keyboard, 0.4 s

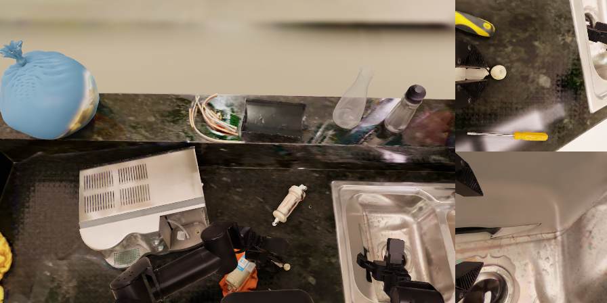R 514 1387 326, 3 84 55, 100 2 -10, 84. L 148 1279 276, 52 84 -16, -29 1 -96, 16. Camera 1298, -1 87 49, 100 2 0

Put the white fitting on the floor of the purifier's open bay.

R> a3 r57 s1 i4 e4 j1 z19 L> a7 r43 w2 q7 l3 x16
